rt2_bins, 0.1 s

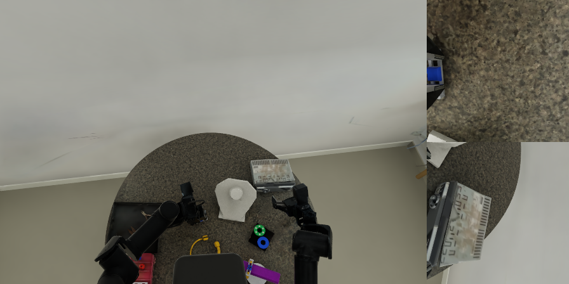R 462 -330 171, 78 22 -58, 27 -96 0, 107. L 400 31 20, 4 -16 -99, 22 -96 17, 29. Camera 48 -6 1388, 48 -3 -88, -4 -100 1

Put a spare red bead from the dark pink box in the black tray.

0 128 128 128 128 128 128 0 127 131 139 128 128 128 183
